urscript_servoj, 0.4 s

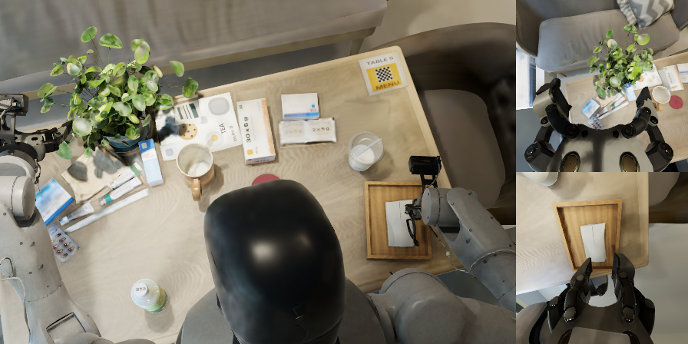R joints -136 -32 121 -127 -26 33 64, 237 -426 117, 22 -6 -97, -27 -96 0, 36. L joints 56 -62 -101 -103 50 -14 -78, 559 359 381, 80 -18 -57, -24 -97 -3, 121. Camera -34 44 1607, 29 -7 -95, -24 -97 0
servoj([-2.3790, -0.5660, 2.1140, -2.2094, -0.4604, 0.5800, 1.1232]) # right
rq_move(180) # right
servoj([0.9758, -1.0808, -1.7601, -1.8039, 0.8791, -0.2515, -1.3549]) # left
rq_move(0) # left

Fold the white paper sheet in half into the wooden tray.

halt
